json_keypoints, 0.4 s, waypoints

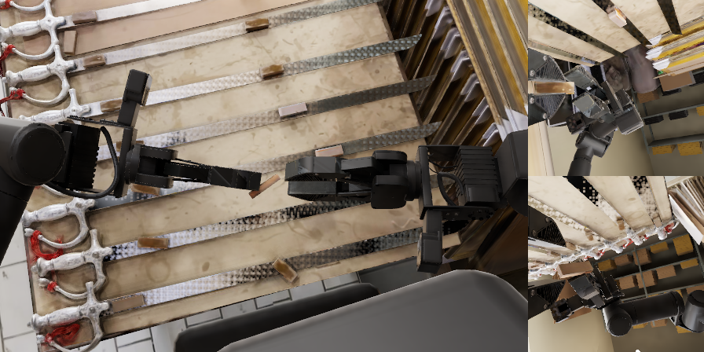R 306 -44 134, 25 96 -16, 28 8 96, 39. L 315 15 136, -32 -94 -14, -29 -4 96, 15. Camera 151 32 802, 24 -5 -97, -21 -98 0
{"right": {"points": [275.6, -158.4, 152.7, 297.4, -46.2, 105.6, 314.1, -41.4, 162.2]}, "left": {"points": [353.2, 127.3, 152.3, 309.7, 14.1, 152.7, 319.7, 15.5, 119.5]}}

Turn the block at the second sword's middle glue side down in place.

{"right": {"points": [277.1, -138.1, 153.0, 301.5, -21.1, 121.5, 302.7, -20.4, 181.1]}, "left": {"points": [348.4, 132.1, 151.0, 318.4, 15.8, 159.6, 318.9, 16.0, 139.6]}}
